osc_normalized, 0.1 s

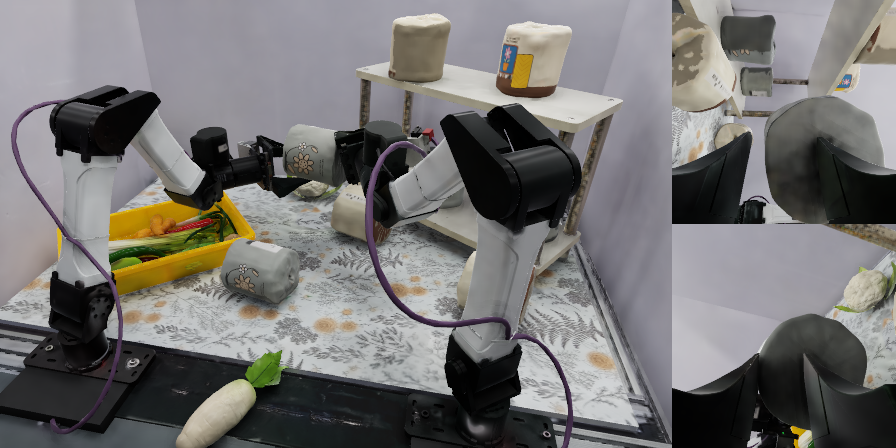R 395 -38 263, 95 31 7, 14 -23 -96, 40. L 428 60 194, 62 -78 1, 5 6 100, 59. Camera -446 -198 597, 84 18 -52, 21 -98 0

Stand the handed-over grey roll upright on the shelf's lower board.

[0.002, -0.001, 0.003, 0.000, 0.000, 0.000, 1.00, -0.002, 0.030, 0.009, 0.000, 0.000, 0.000, -0.30]
